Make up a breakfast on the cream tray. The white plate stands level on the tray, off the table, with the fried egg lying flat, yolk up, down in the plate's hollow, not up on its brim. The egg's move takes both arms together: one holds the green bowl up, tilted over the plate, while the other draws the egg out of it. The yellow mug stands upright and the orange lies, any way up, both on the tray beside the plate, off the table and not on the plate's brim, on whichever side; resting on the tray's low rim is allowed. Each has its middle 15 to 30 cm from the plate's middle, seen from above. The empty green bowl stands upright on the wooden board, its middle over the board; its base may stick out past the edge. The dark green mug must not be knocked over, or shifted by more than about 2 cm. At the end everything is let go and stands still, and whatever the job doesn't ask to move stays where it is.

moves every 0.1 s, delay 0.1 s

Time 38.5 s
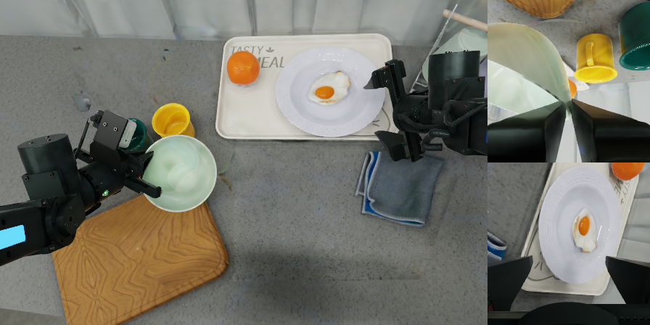C566 R539656342461575553474436572085 L436648317540568561412510547005

L462524448482502489497
L471526459488503491497
L481527469492503493497
L495522484497503496497
L502517494500503497497
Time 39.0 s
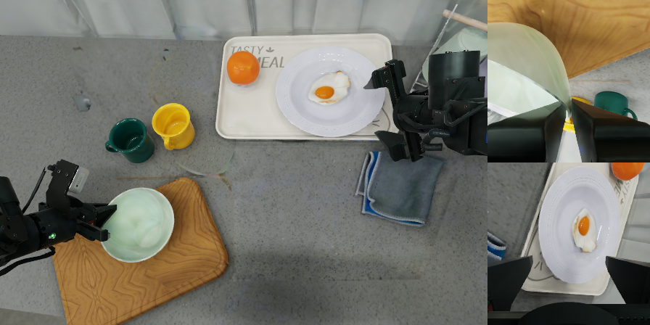C566 R539656342461575553474436572085 L421660301546575547413527542005

L505508499502502497533
L506501500502502497533
L505498499501501498523
L505498498501501498505
L505497498
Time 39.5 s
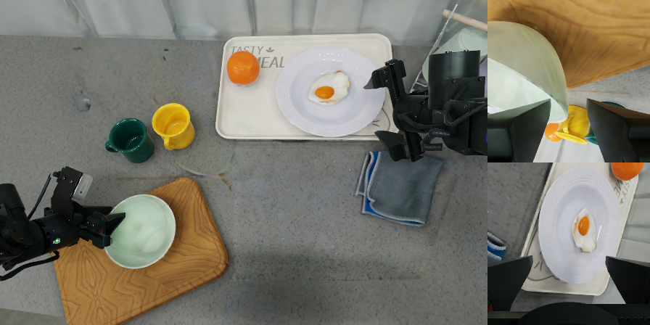C566 R539656342461575553474436572085 L421664301547574547414528543037

L505497498
L505497498
L504498498
L503498499
L501498500
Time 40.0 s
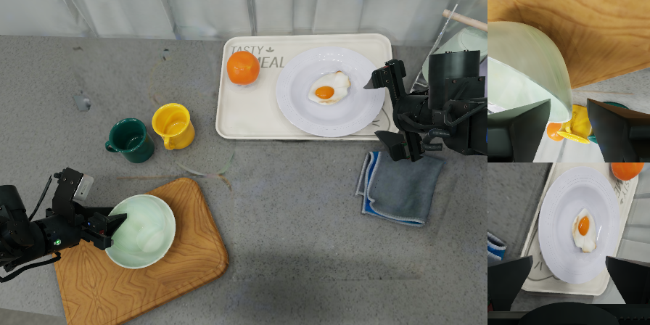C566 R539656342461575553474436572085 L422664300549574547415529543037

hold
hold
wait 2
L497488497
L495477494
L494470493
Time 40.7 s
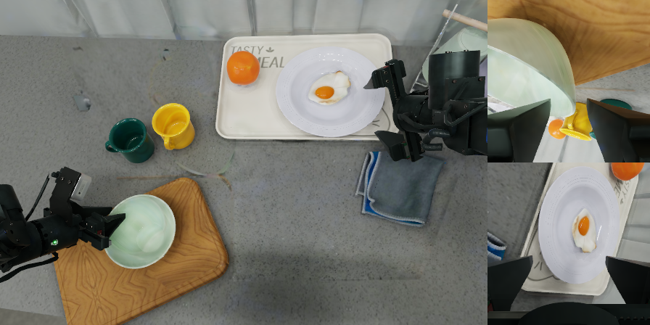C566 R539656342461575553474436572085 L421661300549573547415529544037

L495470492
L503477501
L511485511
L523491529499496504500
L530494543500491509500
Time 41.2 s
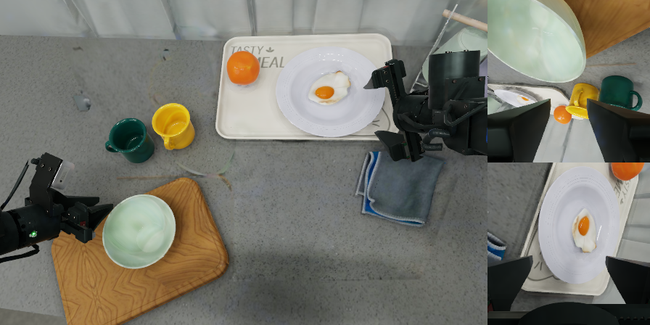C566 R539656342461575553474436572085 L423649302549573547415528545037

L532497555503485515500
L531499559504481518500
L529501562505478520500
L528505561505477521500
L525509556505479519500
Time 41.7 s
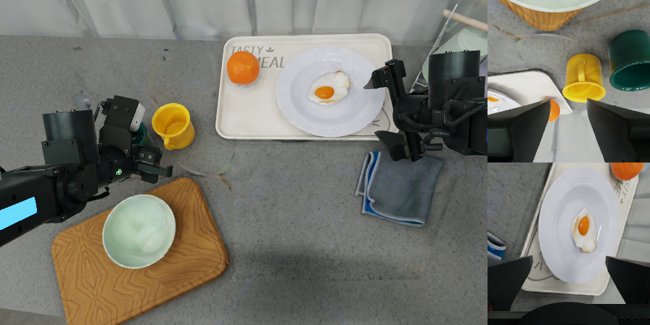C566 R539656342461575553474436572085 L443649327519580557405502530037

L522510551504481516500
L512512537503486511500
L504514524502490508500
L497510511501493504500
L496504504501495502500
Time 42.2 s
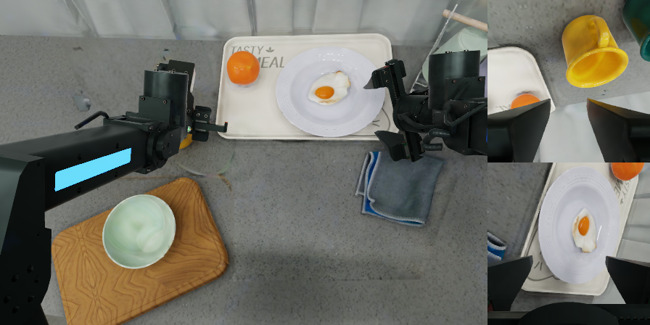C566 R539656342461575553474436572085 L453655345493578562402482512037

L496501503501497501500
L496501503501497501500
L497501502
L496502501
L498501501
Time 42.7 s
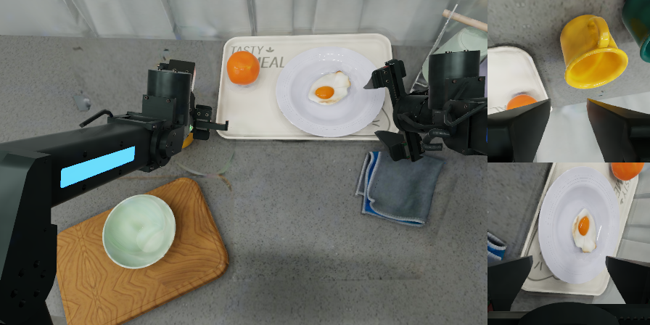C566 R539656342461575553474436572085 L453654346492578562402481511037

hold
hold
hold
hold
hold
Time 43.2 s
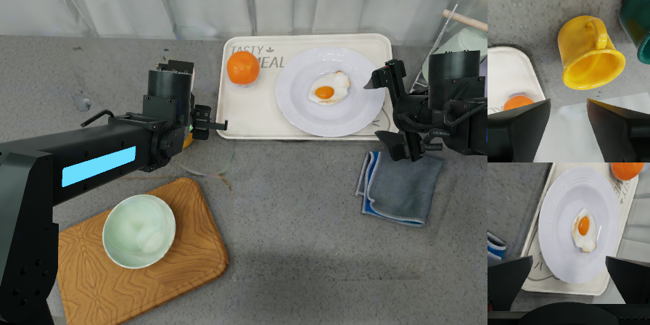C566 R539656342461575553474436572085 L452655346490578562402481509037

hold
L500509503
L499519505
L499526506
L499526508
L498520509
L498517508
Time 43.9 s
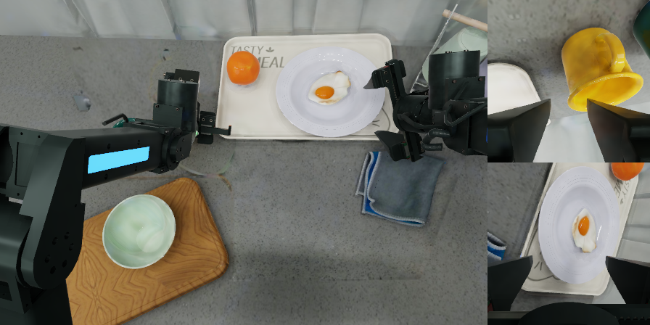C566 R539656342461575553474436572085 L452665348490578562402481509037

L499509505500501500464
L500503501500501500464
L501500500500501500479
L502503498499502499492
L501503498499501499492
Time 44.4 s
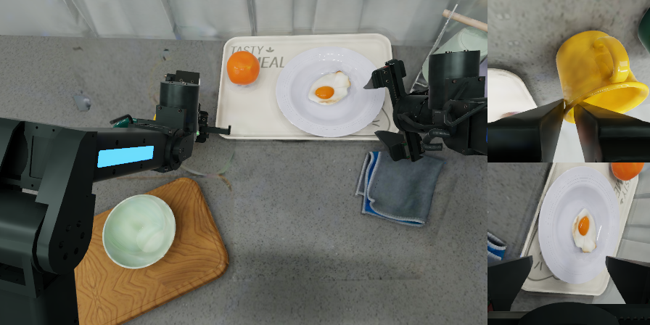C566 R539656342461575553474436572085 L451667350489577563402480508009

L502502498499501499492
L502492498
L501482498
L500476498
L498472502
L498481502
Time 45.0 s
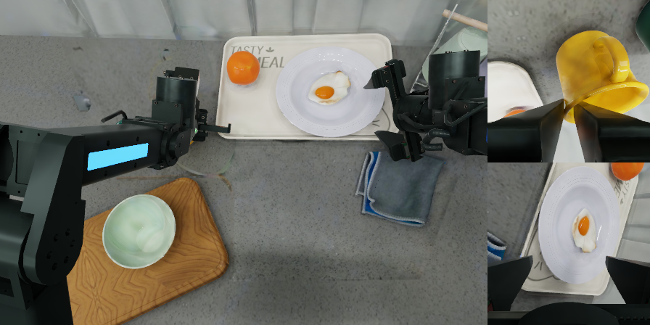C566 R539656342461575553474436572085 L452663349492579561402482510009

L498490502
L498494502
L498493503
L498493503
L498493503
L498494503
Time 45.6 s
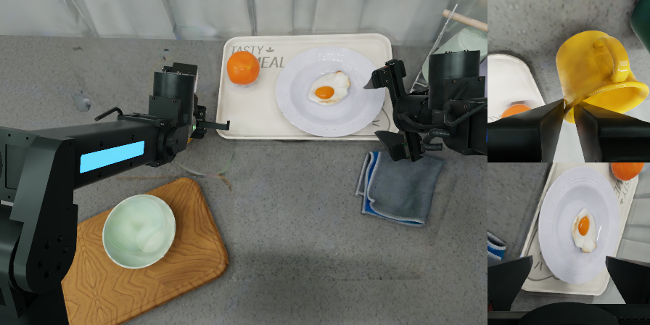C566 R539656342461575553474436572085 L452660349492579561402482510009

L498496502
L499498501
L499498501
hold
hold
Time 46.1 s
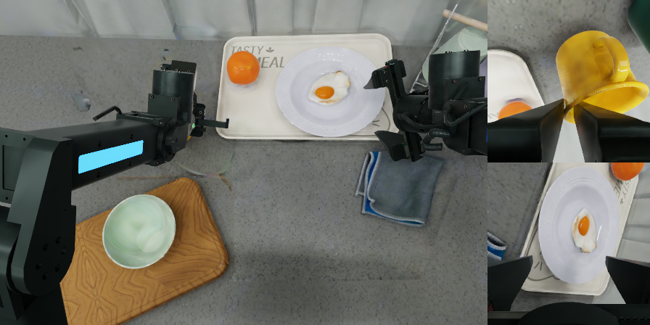C566 R539656342461575553474436572085 L452659349491578562402481509009

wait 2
L510497504500502500493
L519495507500503500493
L536497511499508500493
L549504511497512500493
L557510512496516500493
L559513513495517500493
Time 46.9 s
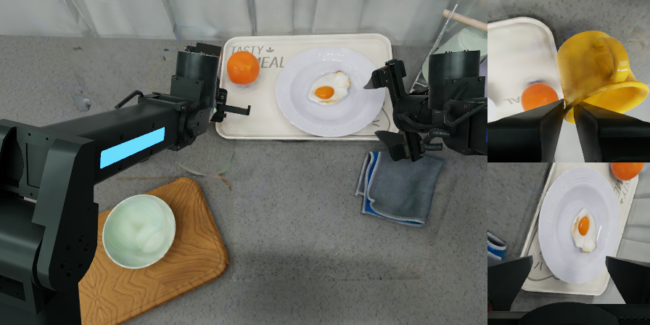C566 R539656342461575553474436572085 L466656356497577564404481519009

L550515511496514500493
L541517507496511500493
L526521503497507501493
L514523500497504501493
L505524499498502500493
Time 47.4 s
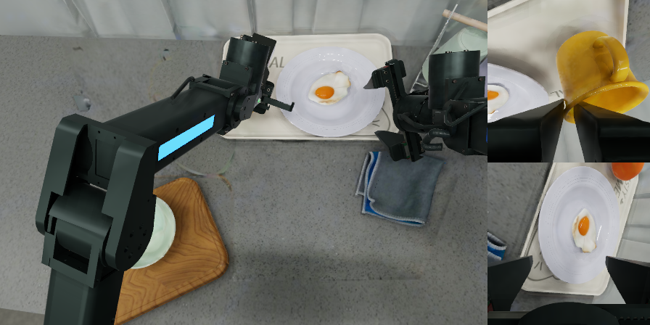C566 R539656342461575553474436572085 L486660361508578561408482535009

L503523498
L503516499499501500531
L502511498499501500531
L502508498499501500522
L501508497
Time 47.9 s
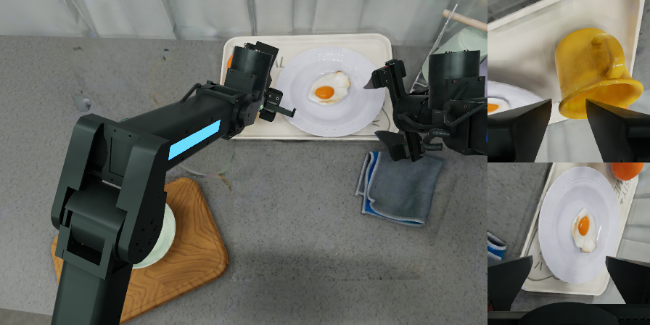C566 R539656342461575553474436572085 L487665362509578562408482536038

L501509496
L501509496
L501508496
L501506497
L501503499
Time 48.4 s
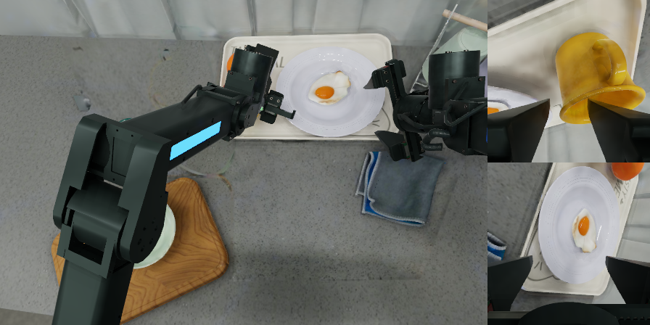C566 R539656342461575553474436572085 L486667361508579561409482536038

hold
hold
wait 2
L500489496
L499479493
L498463490
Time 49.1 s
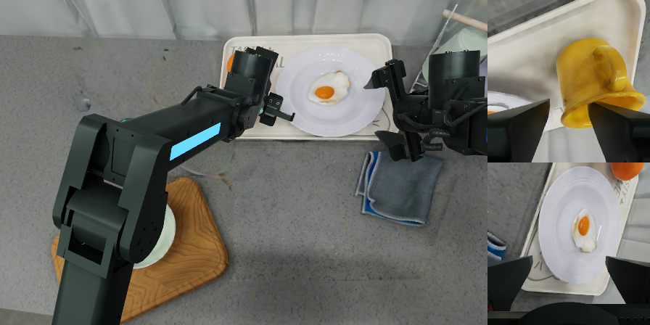C566 R539656342461575553474436572085 L486667360508580560409482537038

L499451490
L499448489
L498450489
L498462490
L498472492
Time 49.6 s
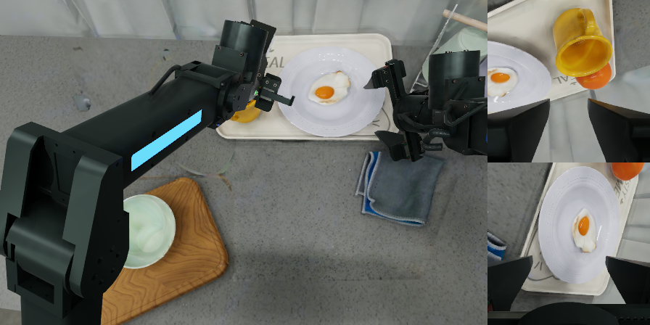C566 R539656342461575553474436572085 L486645356509579561409482537038

L499485495
L499492498
L499495500
L499495500
L499495501
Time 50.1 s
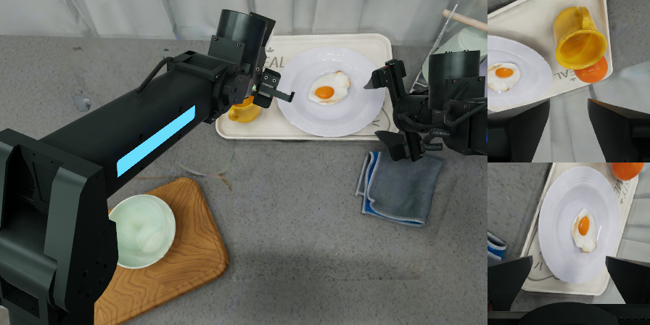C566 R539656342461575553474436572085 L485641354509580560409482538038

L500497501
hold
hold
hold
hold
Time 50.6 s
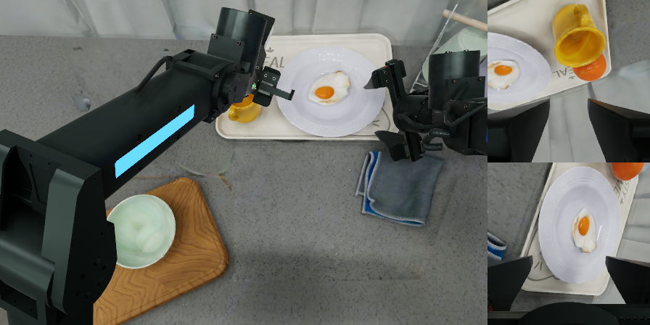C566 R539656342461575553474436572085 L485640354509579560409482537038

hold
hold
hold
hold
hold
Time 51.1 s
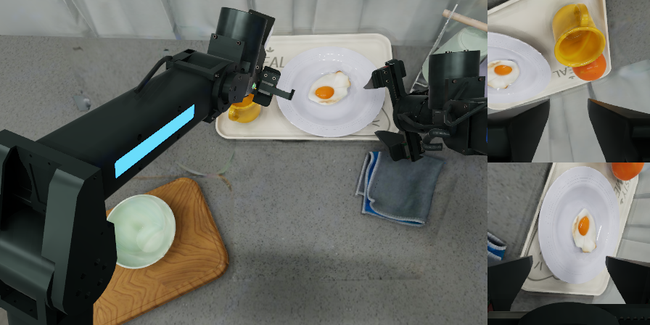C566 R539656342461575553474436572085 L485640354509579560409482537038

hold
hold
hold
hold
hold
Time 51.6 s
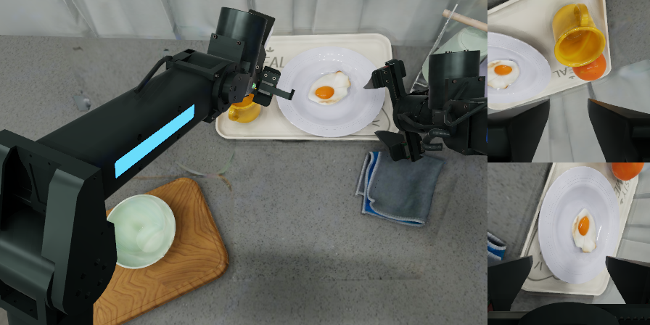C566 R539656342461575553474436572085 L485640354509579560409482537038

done
